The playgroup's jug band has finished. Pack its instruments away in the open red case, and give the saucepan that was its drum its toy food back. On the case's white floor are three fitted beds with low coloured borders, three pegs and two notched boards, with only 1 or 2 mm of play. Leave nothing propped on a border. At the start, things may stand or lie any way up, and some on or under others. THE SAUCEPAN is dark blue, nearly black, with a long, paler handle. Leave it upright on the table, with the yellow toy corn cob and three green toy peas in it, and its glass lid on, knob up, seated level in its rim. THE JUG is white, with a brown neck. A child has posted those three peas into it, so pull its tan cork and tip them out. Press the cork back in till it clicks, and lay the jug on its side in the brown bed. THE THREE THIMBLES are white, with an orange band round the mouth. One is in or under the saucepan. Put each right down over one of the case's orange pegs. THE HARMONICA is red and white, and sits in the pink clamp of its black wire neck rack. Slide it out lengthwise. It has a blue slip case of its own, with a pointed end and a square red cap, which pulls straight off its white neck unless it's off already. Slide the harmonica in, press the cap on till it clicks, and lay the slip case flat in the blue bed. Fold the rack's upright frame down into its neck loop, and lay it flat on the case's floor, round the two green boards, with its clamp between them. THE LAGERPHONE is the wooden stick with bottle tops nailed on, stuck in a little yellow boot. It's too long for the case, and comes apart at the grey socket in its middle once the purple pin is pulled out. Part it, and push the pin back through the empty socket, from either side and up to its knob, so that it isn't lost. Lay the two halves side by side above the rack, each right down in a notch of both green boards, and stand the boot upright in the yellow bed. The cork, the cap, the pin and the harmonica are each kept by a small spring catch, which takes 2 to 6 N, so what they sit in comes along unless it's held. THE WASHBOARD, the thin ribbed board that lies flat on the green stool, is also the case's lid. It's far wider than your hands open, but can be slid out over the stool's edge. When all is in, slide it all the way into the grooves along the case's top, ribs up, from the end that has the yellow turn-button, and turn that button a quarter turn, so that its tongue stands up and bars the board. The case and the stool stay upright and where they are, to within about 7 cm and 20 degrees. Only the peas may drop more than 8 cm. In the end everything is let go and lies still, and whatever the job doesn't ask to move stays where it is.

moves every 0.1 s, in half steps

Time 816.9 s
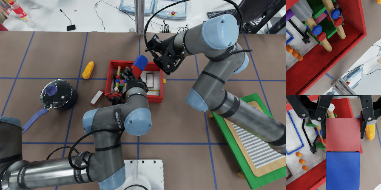C569 R512624348452579539427440533062 L492639333492555583427440533049

R466530482494494503500
R473524485494496503500
R474524488494496503500
R474524490496496503500
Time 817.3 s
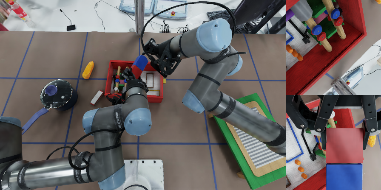C569 R509627347451579536427440533062 L492639333492555583427440533049

R474524492
R474524492496496503500
R477520494
R479520498
